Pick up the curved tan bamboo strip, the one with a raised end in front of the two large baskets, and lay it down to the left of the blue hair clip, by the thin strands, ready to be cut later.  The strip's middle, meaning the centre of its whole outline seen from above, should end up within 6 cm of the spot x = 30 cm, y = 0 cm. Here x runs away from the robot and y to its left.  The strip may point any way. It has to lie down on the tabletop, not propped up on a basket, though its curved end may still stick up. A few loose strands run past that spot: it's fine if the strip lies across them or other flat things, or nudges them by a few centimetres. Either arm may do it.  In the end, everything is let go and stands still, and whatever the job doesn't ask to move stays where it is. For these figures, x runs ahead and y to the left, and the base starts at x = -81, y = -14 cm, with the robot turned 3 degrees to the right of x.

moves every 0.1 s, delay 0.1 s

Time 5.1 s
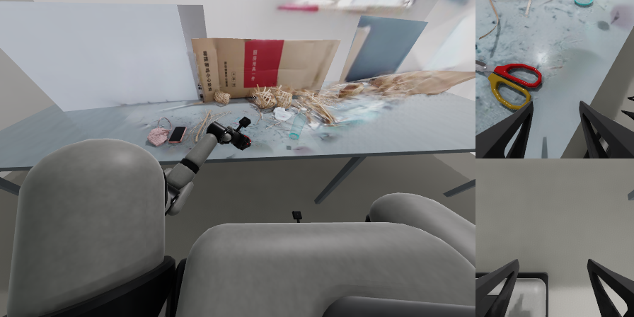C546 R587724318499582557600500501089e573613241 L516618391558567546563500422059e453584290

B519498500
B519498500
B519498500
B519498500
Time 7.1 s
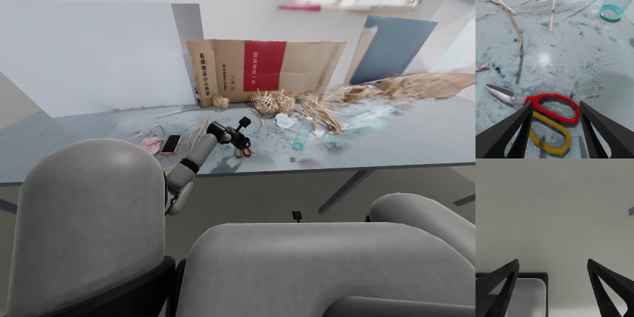C546 R587724318499582557600500501089e573613241 L516618391558567546563500422059e453584290

B519498500
B519498500
B519498500
B519498500
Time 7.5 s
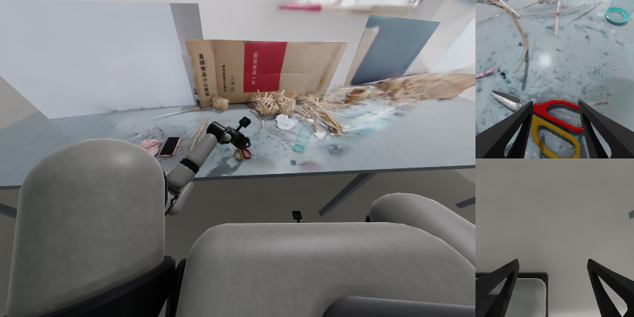C546 R587724318499582557600500501089e573613241 L516618391558567546563500422059e453584290

B519498500
B519498500
B519498500
B519498500
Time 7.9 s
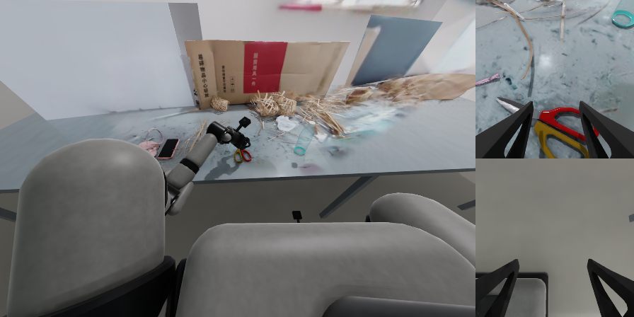C546 R587724318499582557600500501089e573613241 L516618391558567546563500422059e453584290

B519498500
B519498500
B519498500
B519498500
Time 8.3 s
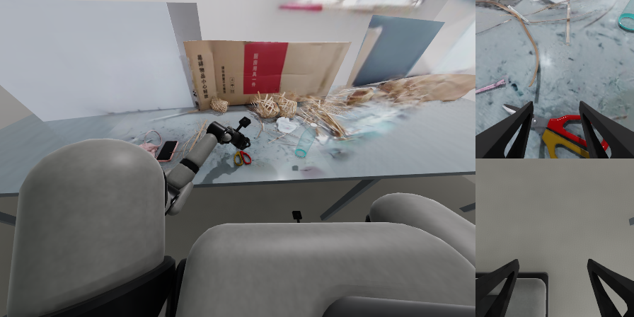C546 R587724318499582557600500501089e573613241 L516618391558567546563500422059e453584290

B519498500
B519498500
B519498500
B519498500
